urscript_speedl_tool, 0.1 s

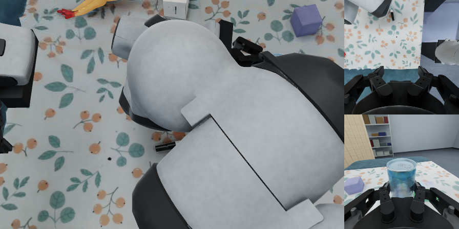R 205 758 409, 94 33 -10, -12 3 -99, 53. L -240 565 238, 1 100 -1, 1 -1 -100, 85. Camera 860, 0 92 40, 100 0 0

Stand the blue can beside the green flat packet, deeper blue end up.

speedl(in_tool([-0.002, 0.005, 0.006, 0.00, 0.00, 0.00]), a=5) # right
rq_move(97) # right
speedl(in_tool([0.000, 0.000, 0.000, 0.00, 0.00, 0.00]), a=5) # left
rq_move(0) # left
